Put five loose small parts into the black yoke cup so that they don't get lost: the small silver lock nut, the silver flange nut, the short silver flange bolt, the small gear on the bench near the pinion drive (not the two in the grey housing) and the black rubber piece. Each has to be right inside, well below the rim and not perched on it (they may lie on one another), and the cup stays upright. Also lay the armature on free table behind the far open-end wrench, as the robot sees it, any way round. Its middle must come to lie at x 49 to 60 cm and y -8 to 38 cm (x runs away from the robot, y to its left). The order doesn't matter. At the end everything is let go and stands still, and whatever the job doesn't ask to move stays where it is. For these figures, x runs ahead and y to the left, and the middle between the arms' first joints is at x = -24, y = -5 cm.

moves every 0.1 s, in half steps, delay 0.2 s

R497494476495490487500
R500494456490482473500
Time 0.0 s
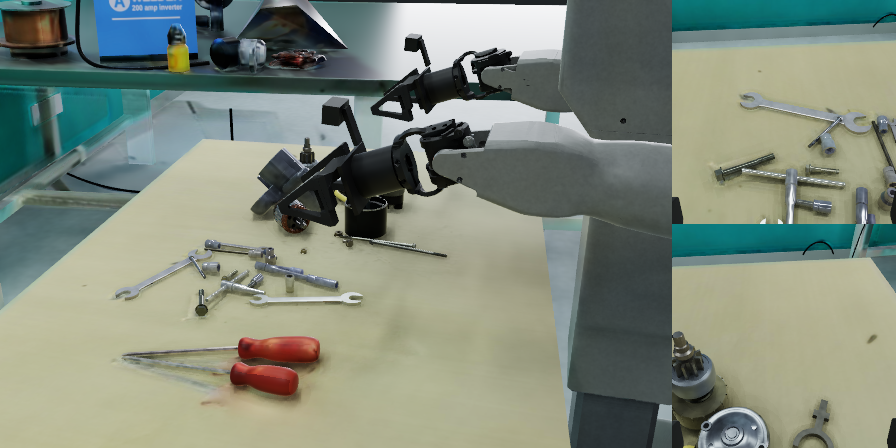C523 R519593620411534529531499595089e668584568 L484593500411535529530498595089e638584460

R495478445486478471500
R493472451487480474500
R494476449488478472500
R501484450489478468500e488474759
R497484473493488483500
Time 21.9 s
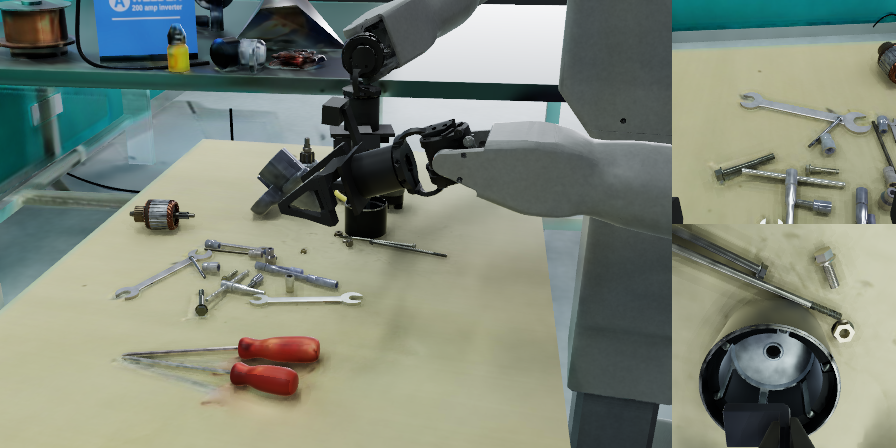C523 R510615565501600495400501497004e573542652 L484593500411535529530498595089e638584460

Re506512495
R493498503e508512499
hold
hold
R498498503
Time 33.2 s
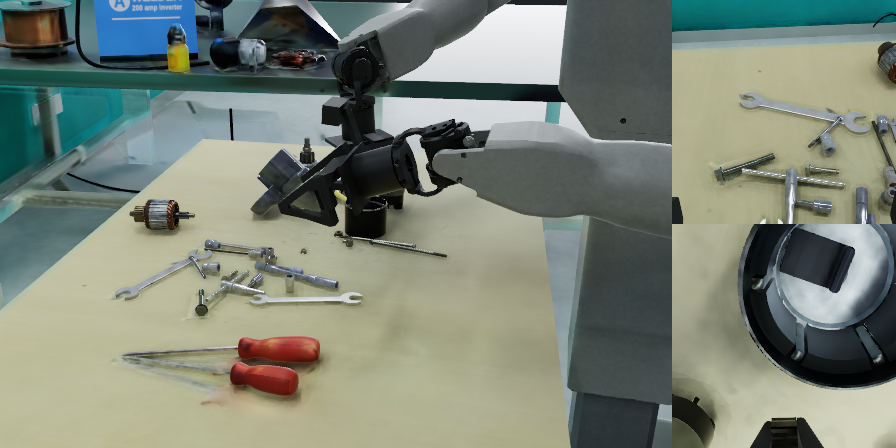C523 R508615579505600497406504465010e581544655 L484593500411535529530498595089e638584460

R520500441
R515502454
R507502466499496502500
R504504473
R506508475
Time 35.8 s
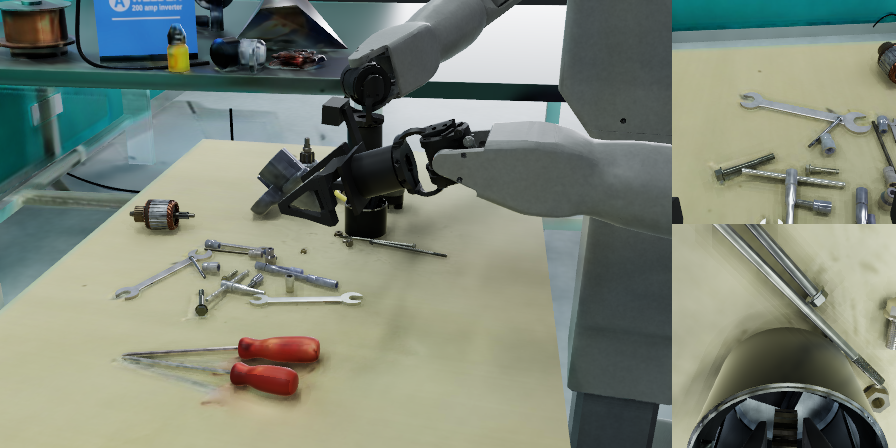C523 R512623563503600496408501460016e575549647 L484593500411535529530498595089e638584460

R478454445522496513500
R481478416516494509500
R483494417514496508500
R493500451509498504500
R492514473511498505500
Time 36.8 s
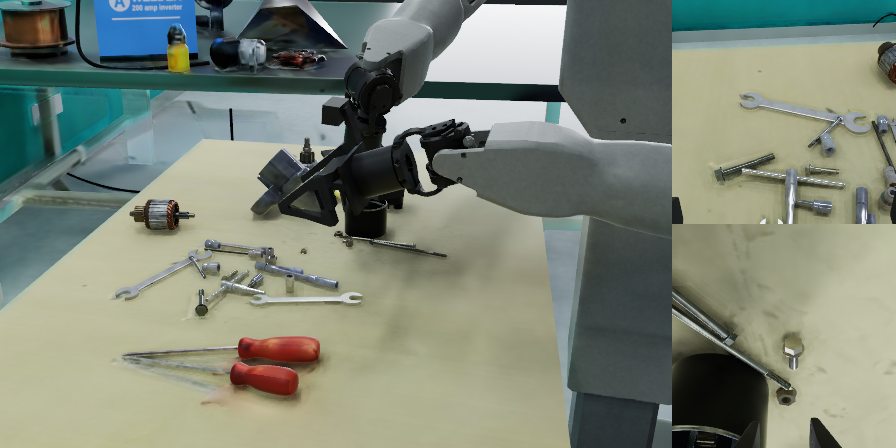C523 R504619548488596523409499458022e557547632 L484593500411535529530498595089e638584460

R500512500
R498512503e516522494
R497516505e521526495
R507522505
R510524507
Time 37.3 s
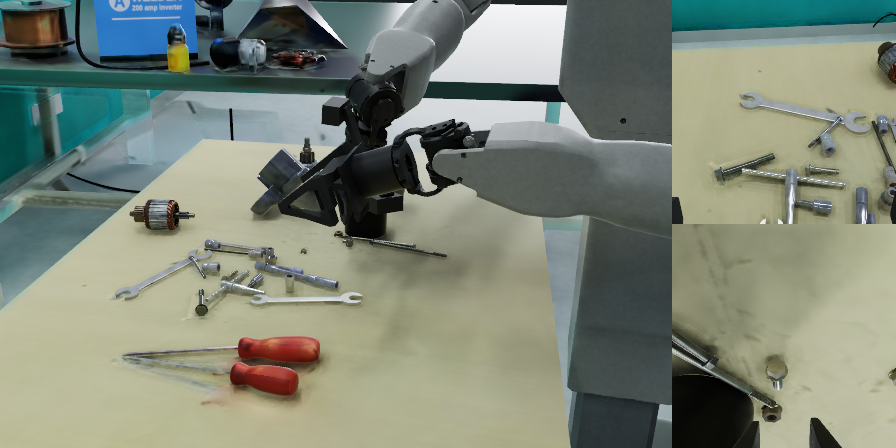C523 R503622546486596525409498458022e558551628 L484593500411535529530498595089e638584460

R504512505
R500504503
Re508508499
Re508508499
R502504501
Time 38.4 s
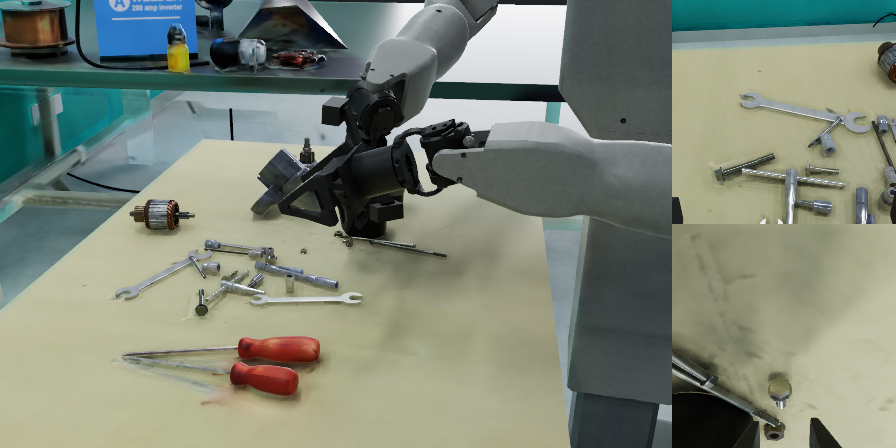C523 R505625546488596525409500458022e560554627 L484593500411535529530498595089e638584460

hold
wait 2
R499520509
R497538518
R499542519
R501532516
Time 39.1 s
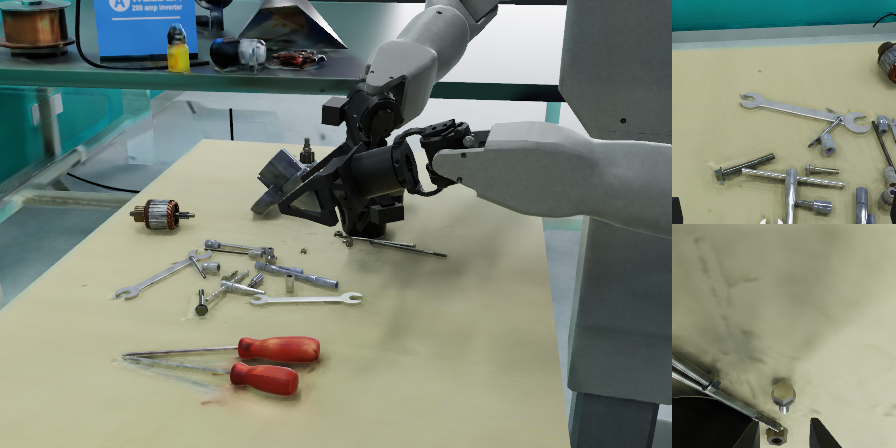C523 R504628547488596525410500457022e561555627 L484593500411535529530498595089e638584460

R499520509e517518497
R498510503e515516496
R502510501
R500508503
R500504503500500500486
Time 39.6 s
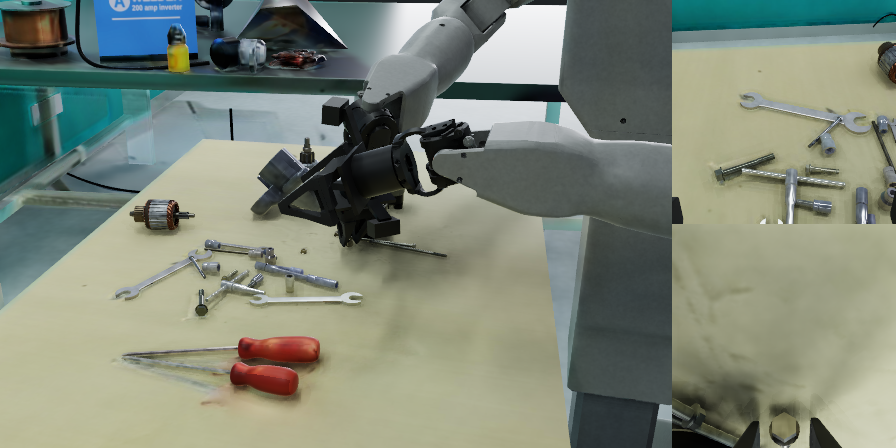C523 R504633549489596525409500458022e565559627 L484593500411535529530498595089e638584460

R499500502500500500486
R499500502500500500493
hold
hold
hold
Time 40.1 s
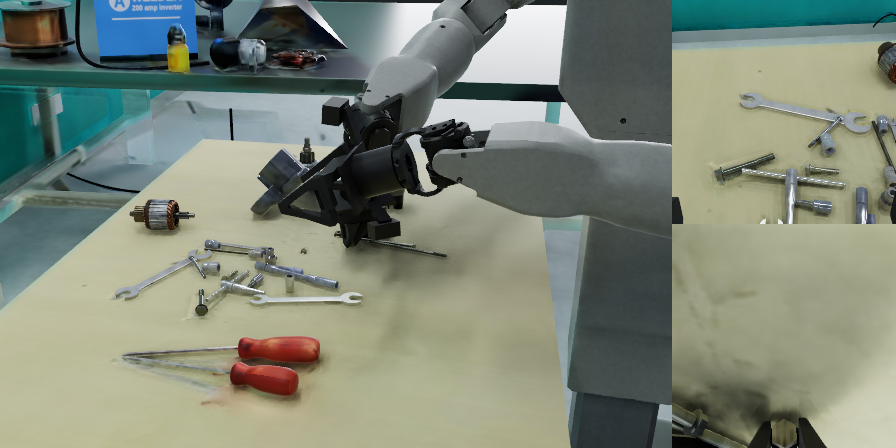C523 R505633549489596525410501457012e564558628 L484593500411535529530498595089e638584460

R504458488497496498505
R510416475491492496500
R513396478483484490500
R503392490477480491500
R511436532481484489500
R519478560487488491500e525460572
R523502565491490491500e528460568
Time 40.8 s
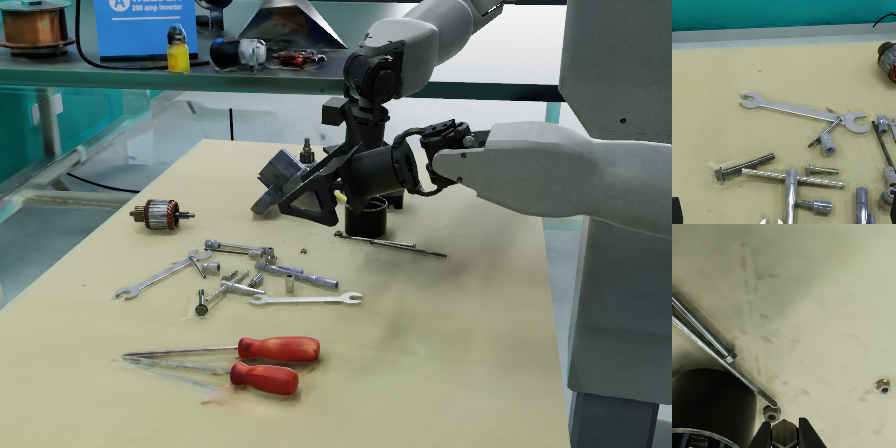C523 R508612547495600508417500445012e565552635 L484593500411535529530498595089e638584460

R516498550495494494500
R501494533492494497500
R500502524491494499500
R507508522492494497500e512482525
R507508522495496497500e505480523
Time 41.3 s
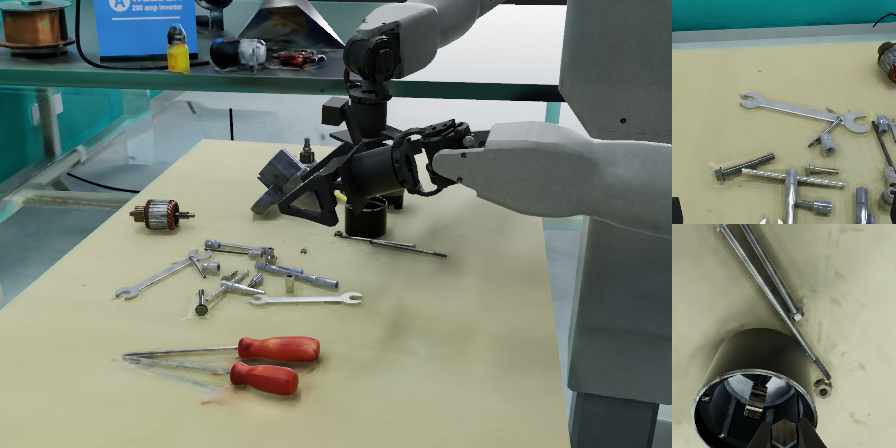C523 R511613556500600502420501440012e571547645 L484593500411535529530498595089e638584460

R507506522498496496500
R497500515496498499500
R498500513496498499500
R501504516497496498500
R504504512
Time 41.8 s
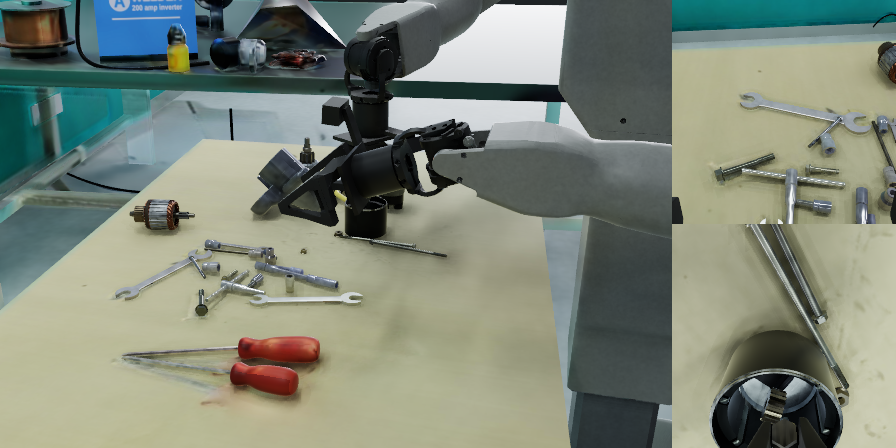C523 R513615561503600498423501436012e573545649 L484593500411535529530498595089e638584460

R500502507
hold
hold
hold
R497518493
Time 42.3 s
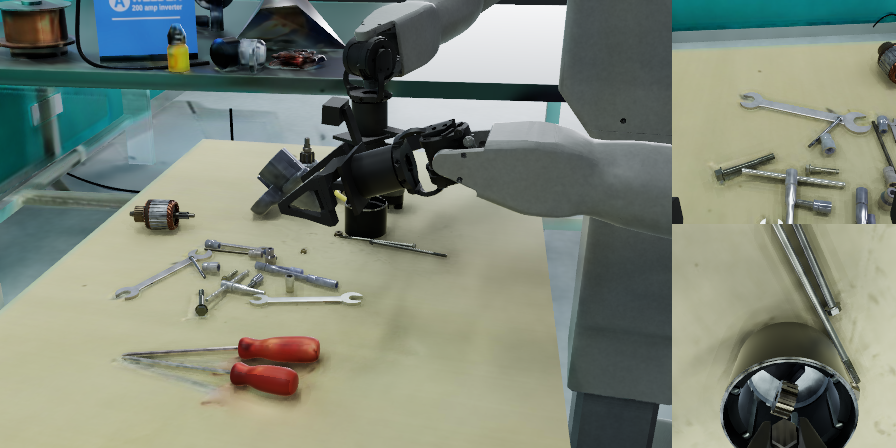C523 R513616562504600497423501436012e574545650 L484593500411535529530498595089e638584460

R497538490
R500542493
R505538489
R505518489498498499514
R500506493497498500507
R501490498
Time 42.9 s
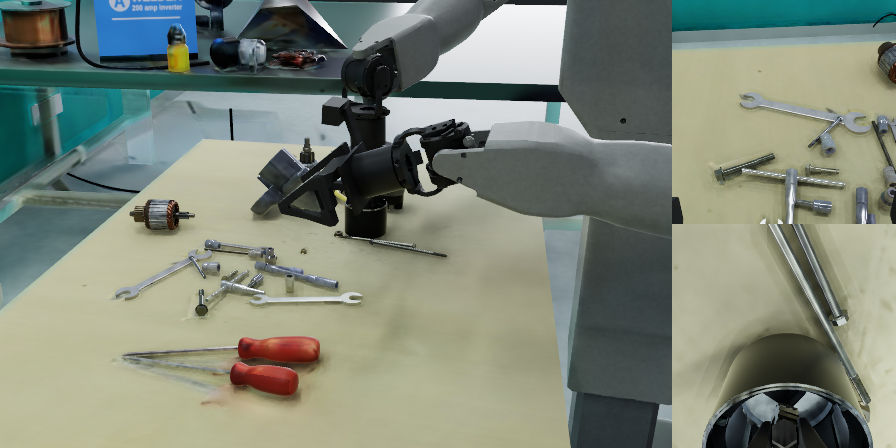C523 R512622562504600497423501436018e574547649 L484593500411535529530498595089e638584460

R501478498
R483454486502492501509
R464436475503484502510
R438450463502484504507
R428474446499486504500
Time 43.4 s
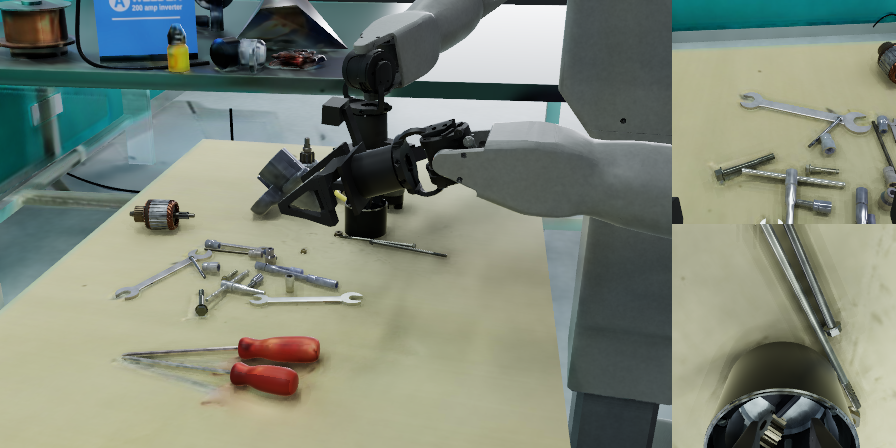C523 R509615559504600498427501431027e570546646 L484593500411535529530498595089e638584460

R437496451500488503500
R447504453502488501500
R445506454502486501500
R442504454503486502500
R453516462502488504500
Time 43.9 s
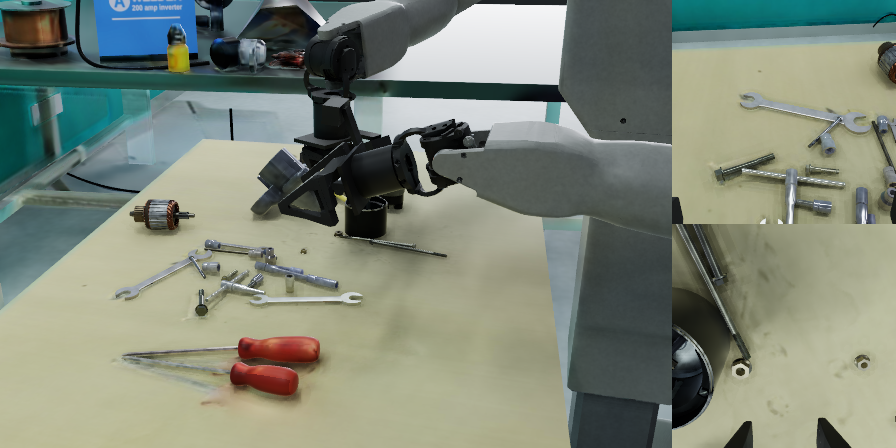C523 R495615550502600498435500424028e560545637 L484593500411535529530498595089e638584460

R471528472500488503500
R484534481502490501500
R492534487503492500500
R491528489502494501500
R491518489500494500500
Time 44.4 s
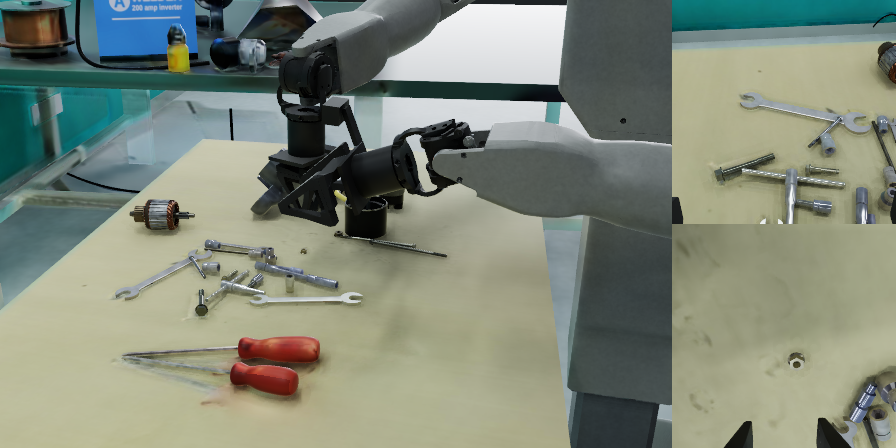C523 R487621545500600501442501419028e553545628 L484593500411535529530498595089e638584460

R495514489
R500514493
R503516495
R502518497e511520491
R502518494e511522488
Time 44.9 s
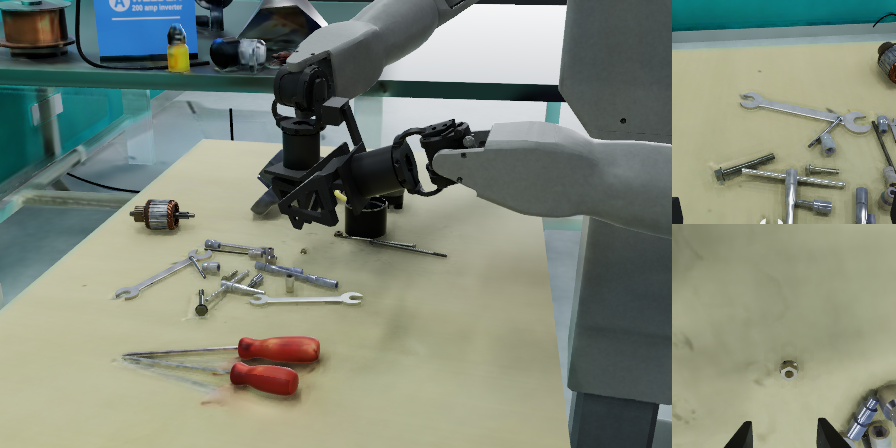C523 R486624544500600500444501417028e553547626 L484593500411535529530498595089e638584460

R506514492
R506508495
R501500496
hold
hold
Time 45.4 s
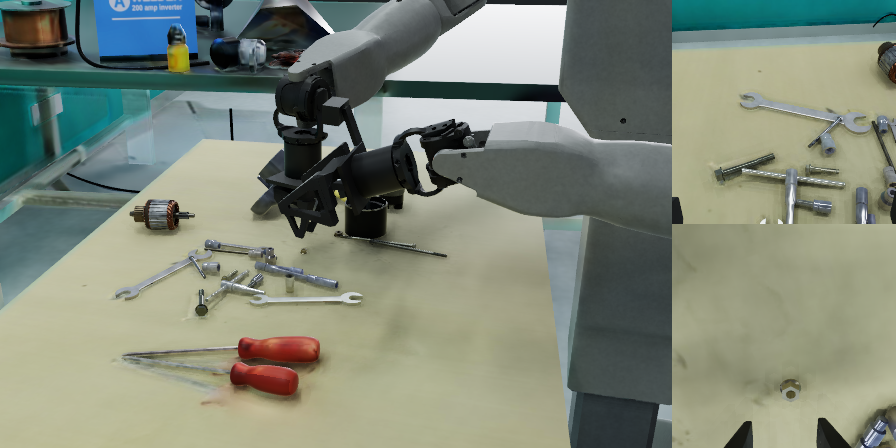C523 R486626544501600500444500417028e554549625 L484593500411535529530498595089e638584460

hold
hold
hold
hold
hold
hold
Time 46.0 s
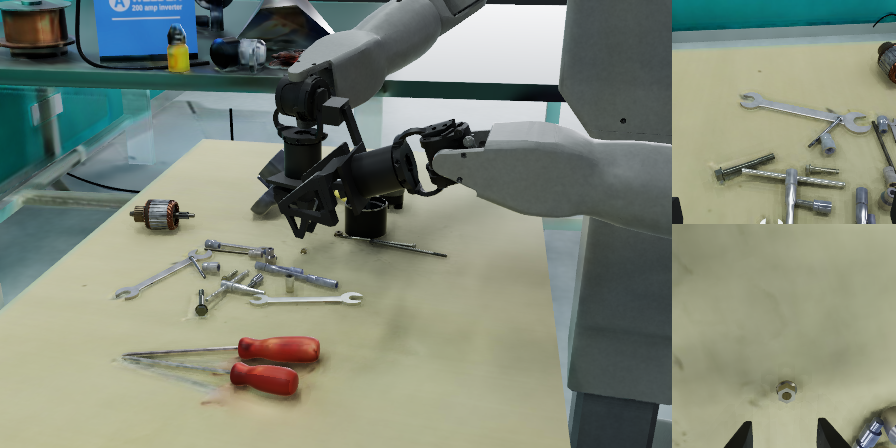C523 R486626543500600500444500417028e554550625 L484593500411535529530498595089e638584460

R501518498
R502536497
R501536498
R507532497
R502520497
R500512497
R500506497e509514494
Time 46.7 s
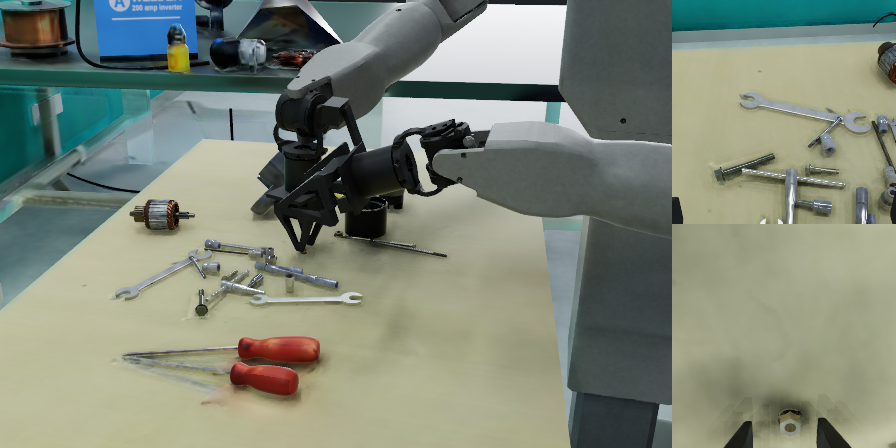C523 R486633543501600501444501417028e555552623 L484593500411535529530498595089e638584460

R501506498e511514495
R507508497500500500479
R507506500500500500479
R503502500500500500489
hold
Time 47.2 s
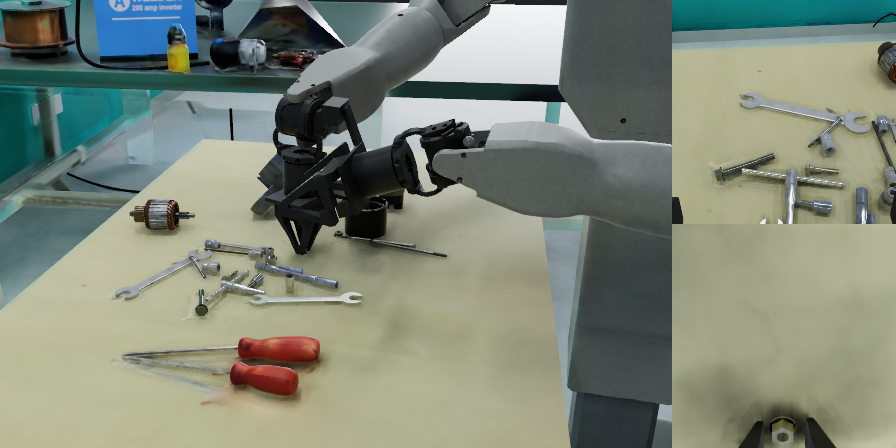C523 R486634544500600501444501417010e556553622 L484593500411535529530498595089e638584460

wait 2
R501452498498496499500
R503404500498492499500
R523408516500486497500
R523430543499486502500
R542464562502486497500
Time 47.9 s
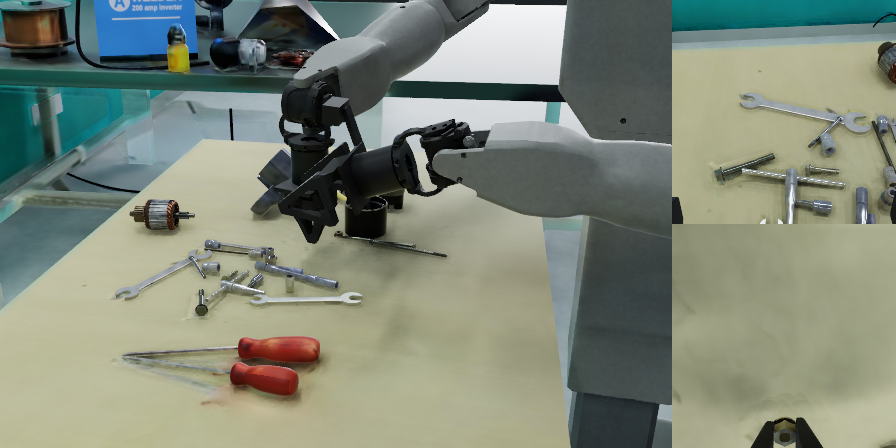C523 R489621540501600498450499413010e557551626 L484593500411535529530498595089e638584460

R561492566503488495500
R563500557502488497500
R558498553500490497500
R542500544500492497500
R534502539501494498500
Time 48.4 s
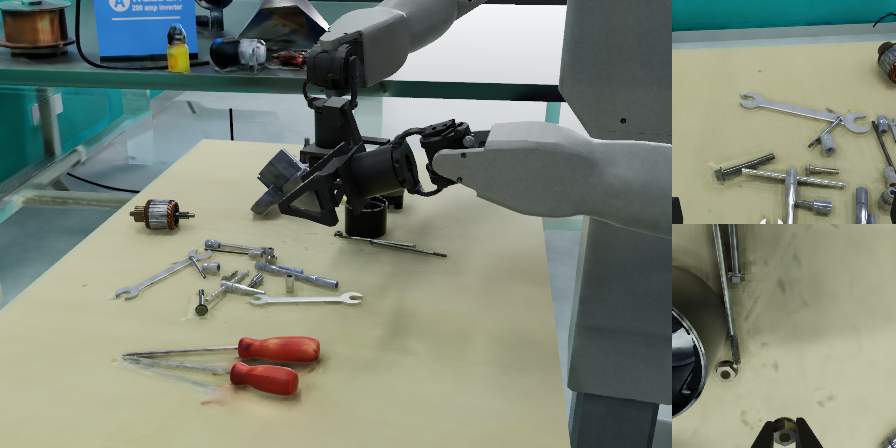C523 R502616553503600498461500408010e563546640 L484593500411535529530498595089e638584460

R531502532501494498500
R530500526
R527500524501496498500
R520502524
R516500519501496498500
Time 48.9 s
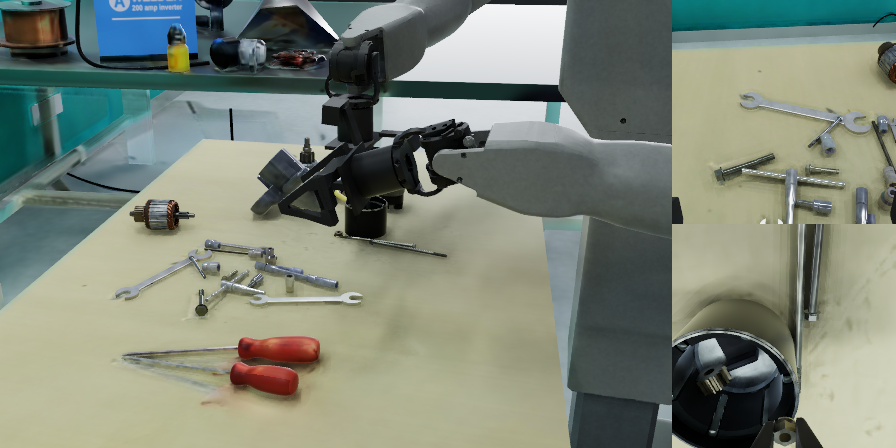C523 R509617558504600498464500407010e568544646 L484593500411535529530498595089e638584460

R513500516
R512500514
R511500515500498500500
R514500515
R510500514
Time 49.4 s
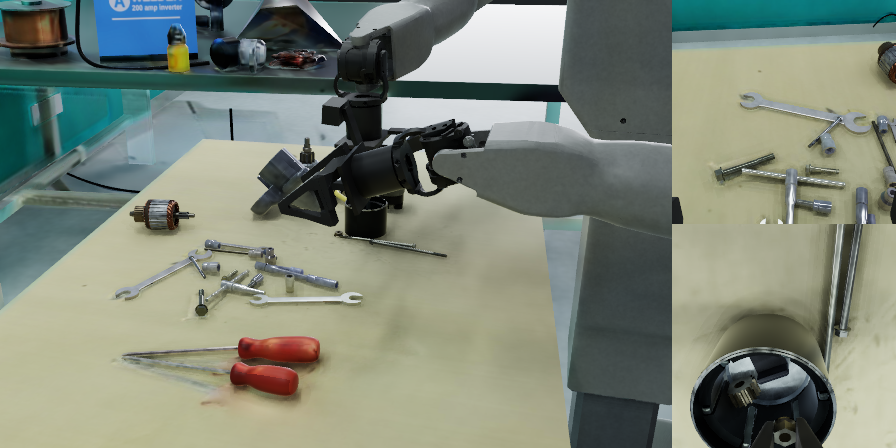C523 R512617561505600498467500406010e571543649 L484593500411535529530498595089e638584460

R505502511
R501500506
R499500504
R499500504
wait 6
R503520500
R506542499
R508548499
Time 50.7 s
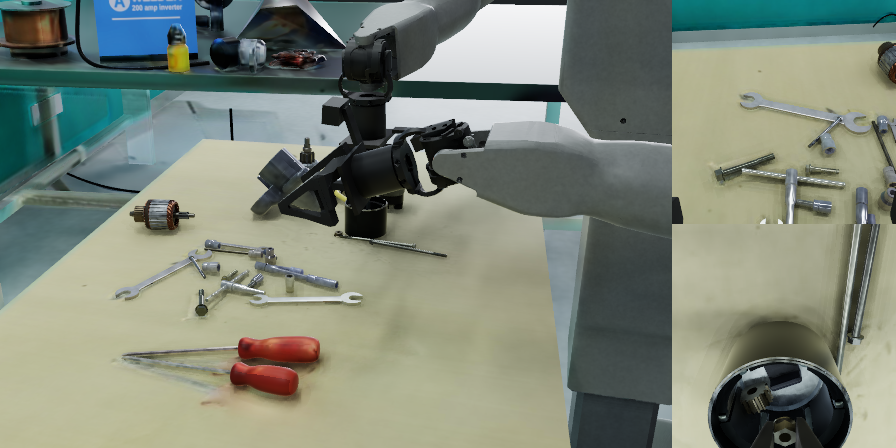C523 R513619563504600498467500406010e573544650 L484593500411535529530498595089e638584460

R508540496
R502518494500498500507e508522489
R499504492500498500507e508520489
R500478490498500499505
R503460492
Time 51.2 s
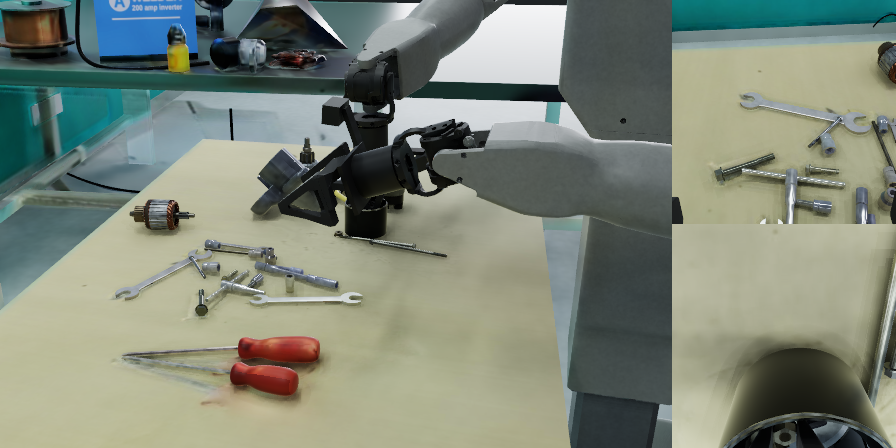C523 R513625564504600499467500406014e574546650 L484593500411535529530498595089e638584460

R484442488497492490519
R459430486496486482519
R426452487496486485511
R413476470495488489500
R424494468495490489500e425476447
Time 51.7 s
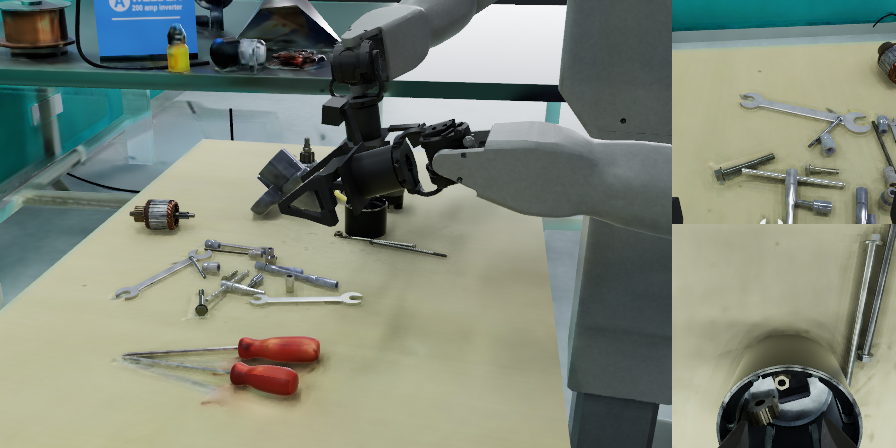C523 R509614563516599498474502403032e569544647 L484593500411535529530498595089e638584460

R450520474496488485500e435480449
R461530482497486483500
R463526486496488485500
R479516485497492490500
R497518490
